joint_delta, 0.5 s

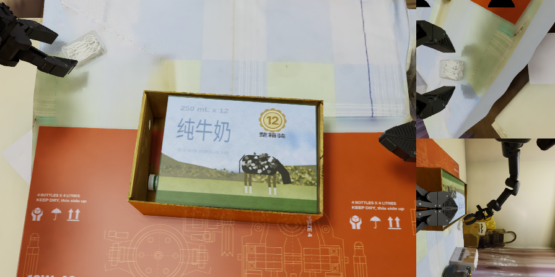R joints 13 -46 -11 -90 -51 -9 88, 373 -268 192, 17 99 2, 99 -17 0, 0. L joints 67 143 25 -68 -87 -12 32, 603 316 51, 30 -39 -87, 79 61 0, 73. Camera 160 -2 845, 31 2 -95, 1 -100 -2

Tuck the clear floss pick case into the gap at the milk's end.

L555532513554518513499501
